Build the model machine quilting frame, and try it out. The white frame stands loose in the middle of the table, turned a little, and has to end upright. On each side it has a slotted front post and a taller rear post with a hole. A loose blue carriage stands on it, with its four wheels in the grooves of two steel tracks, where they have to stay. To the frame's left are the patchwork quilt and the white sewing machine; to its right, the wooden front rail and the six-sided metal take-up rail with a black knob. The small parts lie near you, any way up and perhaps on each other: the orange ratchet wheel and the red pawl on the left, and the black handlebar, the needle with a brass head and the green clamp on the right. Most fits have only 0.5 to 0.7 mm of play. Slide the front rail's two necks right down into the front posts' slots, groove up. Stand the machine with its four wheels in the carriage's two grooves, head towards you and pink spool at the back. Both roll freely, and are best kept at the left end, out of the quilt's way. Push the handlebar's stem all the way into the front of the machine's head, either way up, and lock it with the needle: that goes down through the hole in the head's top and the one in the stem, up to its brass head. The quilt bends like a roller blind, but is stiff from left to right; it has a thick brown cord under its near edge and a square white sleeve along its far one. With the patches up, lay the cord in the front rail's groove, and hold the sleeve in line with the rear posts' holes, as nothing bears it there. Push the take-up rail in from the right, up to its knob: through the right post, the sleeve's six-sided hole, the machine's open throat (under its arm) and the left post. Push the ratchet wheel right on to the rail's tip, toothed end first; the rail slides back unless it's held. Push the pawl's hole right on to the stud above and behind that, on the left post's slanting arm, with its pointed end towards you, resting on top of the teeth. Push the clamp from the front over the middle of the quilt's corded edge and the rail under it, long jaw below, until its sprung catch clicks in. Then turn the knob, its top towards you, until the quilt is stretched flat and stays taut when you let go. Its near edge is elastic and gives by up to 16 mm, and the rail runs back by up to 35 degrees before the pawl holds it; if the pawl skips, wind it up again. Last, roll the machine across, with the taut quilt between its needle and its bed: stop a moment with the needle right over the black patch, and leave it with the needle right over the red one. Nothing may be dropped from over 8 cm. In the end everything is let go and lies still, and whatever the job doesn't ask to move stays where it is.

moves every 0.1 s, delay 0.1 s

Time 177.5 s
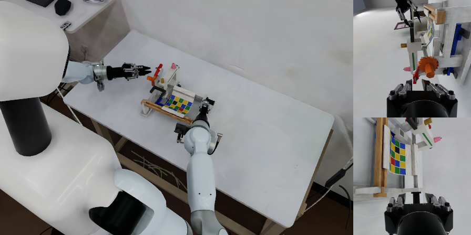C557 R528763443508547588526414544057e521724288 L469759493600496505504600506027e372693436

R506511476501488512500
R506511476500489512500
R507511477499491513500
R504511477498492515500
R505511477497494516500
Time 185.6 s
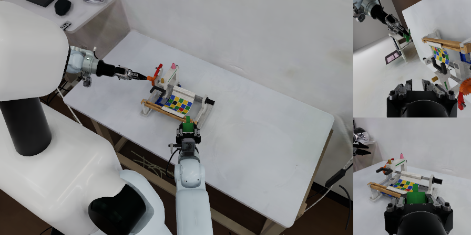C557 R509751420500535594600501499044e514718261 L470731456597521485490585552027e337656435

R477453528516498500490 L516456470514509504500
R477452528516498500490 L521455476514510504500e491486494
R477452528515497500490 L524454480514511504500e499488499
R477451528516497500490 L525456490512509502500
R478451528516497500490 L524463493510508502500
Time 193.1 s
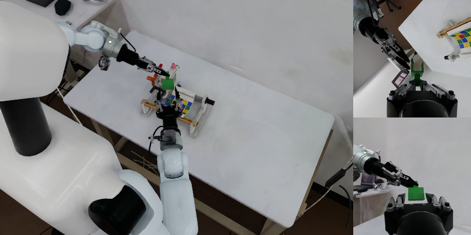C557 R492715431494492600600498506055e507725267 L494712441590535473496566575014e346647440

R502499499
R502499500
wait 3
L498514495494497501490
L496528489489495502490
L495528488491497503490
L496526489489496503490
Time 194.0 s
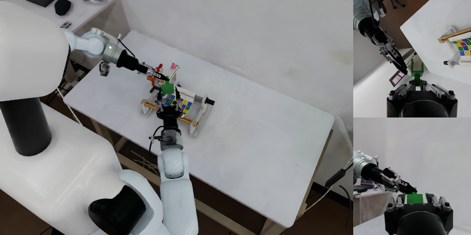C557 R492715431494492600600498506055e507725267 L492720439590535474491573568014e346650440

L497527488485493502490
L496530487483493503490
L497525488482493504490
L499519491483493503490e499517498
L498518491483493503490e498518498
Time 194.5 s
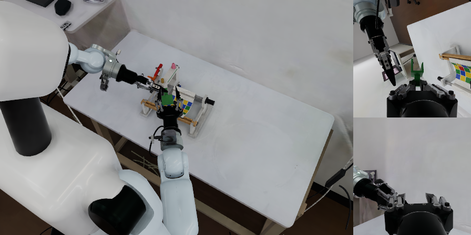C557 R492715431494492600600498506055e507725267 L491731434592532477480589541014e346656440

L498516493482493503490
L499514494482493503490
L499514494483493502490
L500513493483494502490
L500511493482494502490
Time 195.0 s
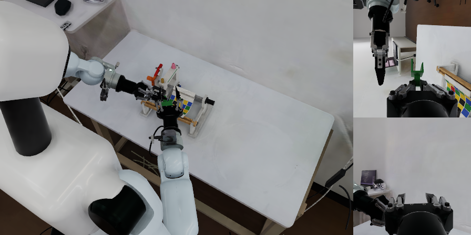C557 R492715431494492600600498506055e507725267 L490739432594529480472596507014e346663439

L500510495482494502490
L500510494483494502490
L500510495483494502490e499515497
L500509494482495501490e499515496
L500510495482494501490
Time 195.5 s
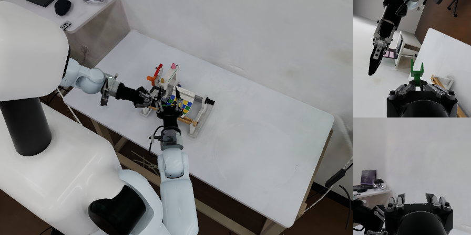C557 R492715431494492600600498506055e507725267 L489745429595526481470591472014e346668438

L500511496483494502490
L501509494482495502490
L501508495482494501490
L500508495482495501490
L500508494482496501490
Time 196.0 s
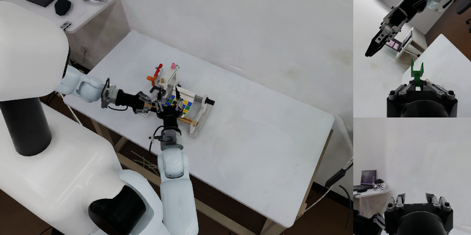C557 R492715431494492600600498506055e507725267 L488750427596523484472575440014e347673437

L501507497482495501490
L501507495482495500490e499514495
L501507495482496500490e499515494
L500507496481496500490
L501506497482495500490
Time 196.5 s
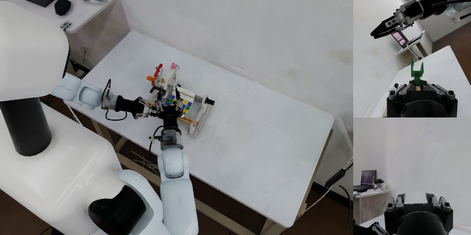C557 R492715431494492600600498506055e507725267 L487754426597519486478550416014e347678436

L501507496482495500490
L501507495482496500490
L500507495482496500490e497515492
L500507495482496501490e495517490
L500506497482495500490
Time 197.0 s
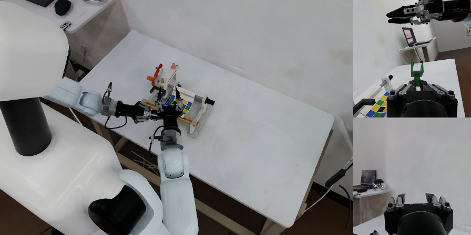C557 R492715431494492600600498506055e507725267 L487758423598516488485519403014e347684433

L500506499482495500490
L501507497482496500490
L502505496482496500490e496516489
L501505497482496499490e493518487
L500505498481496499490
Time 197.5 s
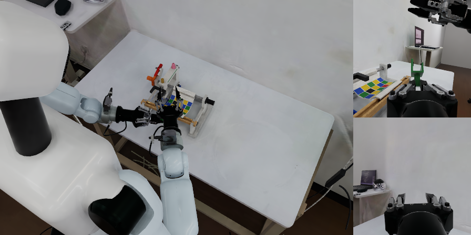C557 R492715431494492600600498506055e507725267 L487762422599514492494485401014e346690430

L500506499481497499490
L502504497482498499490
L501505498482497499490e496517487
L501504498481497498490e495519484
L501505498481497498490
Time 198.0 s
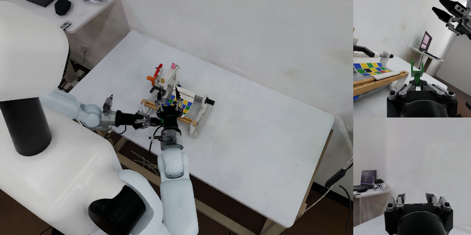C557 R492715431494492600600498506055e507725267 L486765421599509493498451413014e344696425

L502505499482497498490
L502504498482497498490
L501505497481498499490
L501505498481498499490
L501504499482497498490e499513488
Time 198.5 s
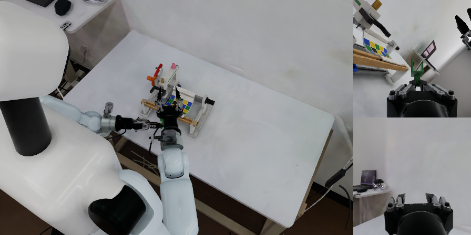C557 R492715431494492600600498506055e507725267 L486768420600505495501424435014e344702420

L501505497482497498490e499514487
L501505498481497498490
L501505499481498498490
L501504499481498499490
L501505498482497499490
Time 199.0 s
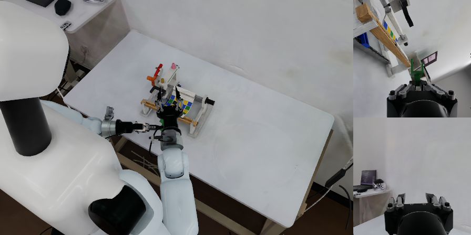C557 R492715431494492600600498506055e507725267 L485771419600502499502406465014e344707416

L501504497482497498490
L501505497481498498490
L501505499481498498490
L504502503488498499490e500508491
L505500505495499499490e501506493
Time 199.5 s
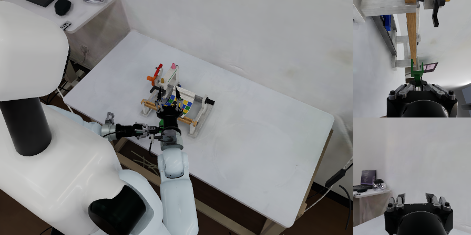C557 R492715431494492600600498506055e507725267 L485773418600501502501400495014e344710413

L505498509498499499490
L505499509498499499490
L506499508497499500490
L507497509497499499490
L505496506
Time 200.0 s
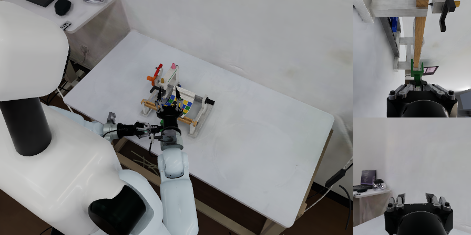C557 R492715431494492600600498506055e507725267 L487774421600500504500400501014e345712412

L504497504
L503497502
L503497502
L503496502
L503496502
L502497501
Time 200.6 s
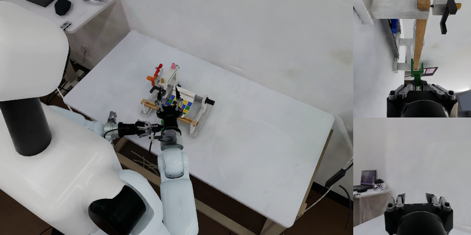C557 R492715431494492600600498506055e508725267 L487774422600500504500400501014e346712412

L501498500
hold
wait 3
R506506502495498496476
R512512505490496493476
R519511508488495489483
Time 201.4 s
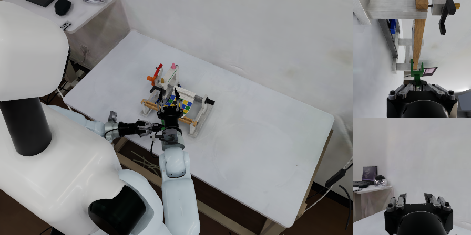C557 R494719432491501600599495509035e512723269 L488773422600500504499400501014e346712412

R521511509487494488500
R523512509487495488500
R524513509486495488500
R521513510486494488500
R521512511487494488500
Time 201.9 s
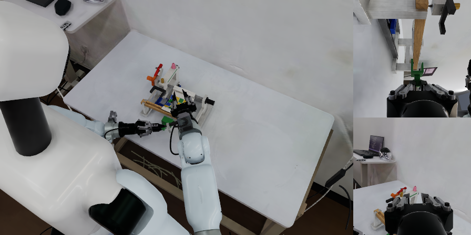C557 R504728436483529594595480523032e526716277 L488773422600499504499400501014e346712412

R522513511486494488500
R522513510486494488500
R523512511487494488500
R522514511486493488500e530472534
R522514512486491489500e530468536
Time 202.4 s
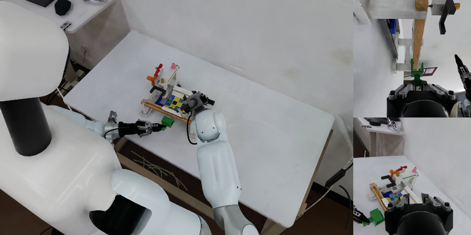C557 R513737440481557580586471541032e539707292 L488773422600499504499400501014e346712412

R524513512486490490500
R526514512487491491500
R523513512487490491500
R520514512486489492500
R520513514487489492500
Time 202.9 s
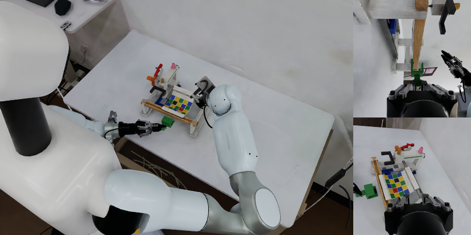C557 R524747443478578558572473564032e549694310 L488773422600499504499400501014e346712412

R520513514487489492500
R517514513487489493500e502473547
R510507511492493496500e500481532
R510506509493494496500
R509509506492493496500
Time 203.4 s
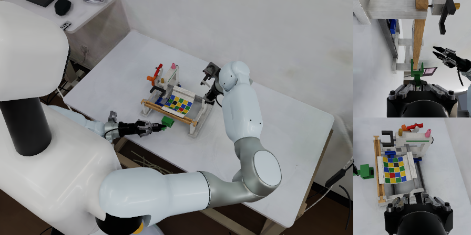C557 R532753447478590538558481579032e550684329 L488773422600499504499400501014e346712412

R509509507493494495500
R505506507495495496500
R504505505495496497500
R504505505496496498500
R503505505496496498500
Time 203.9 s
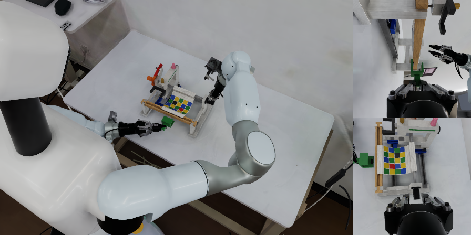C557 R536756449480594527551486585032e548679339 L488773422600499504499400501014e346712412

R504506504496497498500
R503505504496497498500e495488517
R502503503497497498500e497488512
R501500503
R498500502
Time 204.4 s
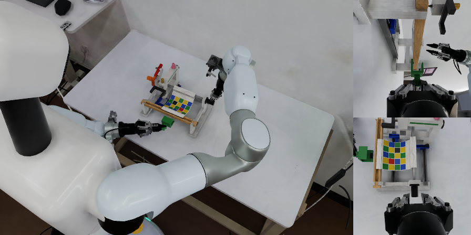C557 R538758450481596521547490588032e546676345 L488773422600499504499400501014e346712412

R497501500
R498501500
R498501500
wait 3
L502501503
L503502505
L502501505
L502501504
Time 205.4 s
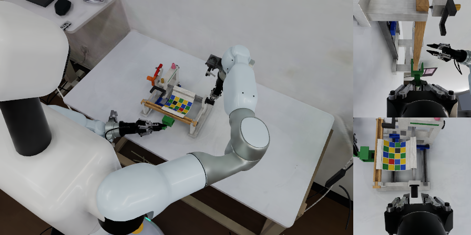C557 R538758450482596521546490588032e546676345 L488773423600499504499400500014e347712412

L503501505
L504499506
L503497506
L503498505
L503498506
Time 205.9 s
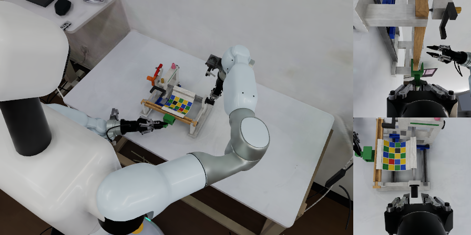C557 R538758450482596521546490588032e546676345 L489773425600500504500400501014e348712413

L504498508
L505498508
L504498507
L504498507
L505498508
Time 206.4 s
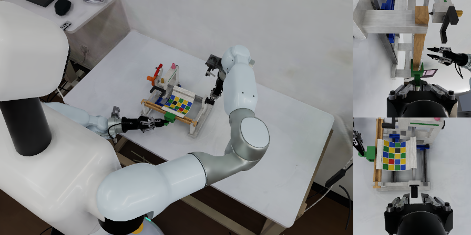C557 R538758450482596521546490588032e546676345 L491773428600500504500400501014e349712414

L505498507
L504498506
L504499507
L504499507
L504500506
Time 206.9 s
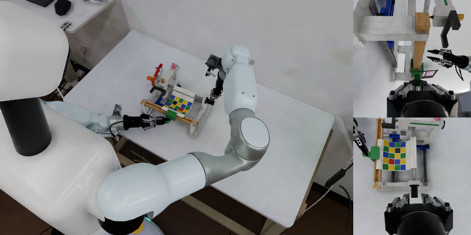C557 R538758450482596521546490588032e546676345 L492773431600500504500400501014e351712414

L502500503
hold
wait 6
L501499501500501500514
L501499501500501500511
L500500501501500500509
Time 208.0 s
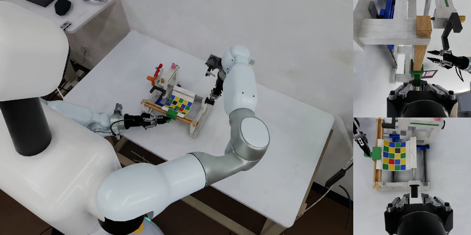C557 R538758450482596521546490588032e546676345 L493772433600499503499400500022e351713414

L499502497
L499502496
L499502497
L499502497
L499502498
